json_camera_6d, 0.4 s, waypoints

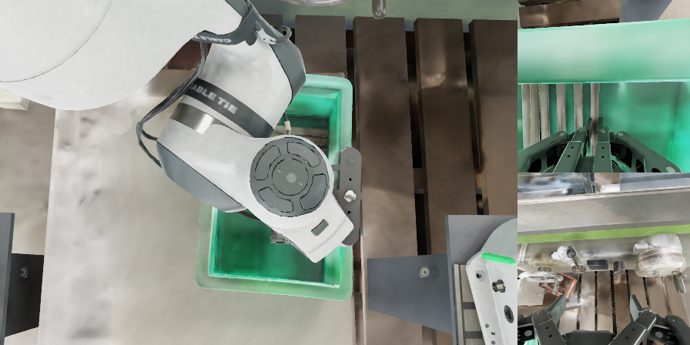R 468 -273 423, -6 -33 94, 99 6 9, 89. L 35 41 787, 3 11 99, -6 99 -11, 11. Camera 809, 5 -18 -98
{"right": {"position": [0.468, -0.273, 0.423], "rotation": [0.082, -0.943, -0.322, 0.995, 0.056, 0.087], "gripper": 0.089}, "left": {"position": [0.035, 0.041, 0.787], "rotation": [0.998, 0.054, -0.035, -0.057, 0.993, -0.107], "gripper": 0.011}}

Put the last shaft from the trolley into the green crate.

{"right": {"position": [0.468, -0.273, 0.423], "rotation": [0.081, -0.943, -0.322, 0.995, 0.056, 0.086], "gripper": 0.089}, "left": {"position": [0.037, 0.044, 0.791], "rotation": [0.998, 0.050, -0.040, -0.054, 0.992, -0.116], "gripper": 0.000}}
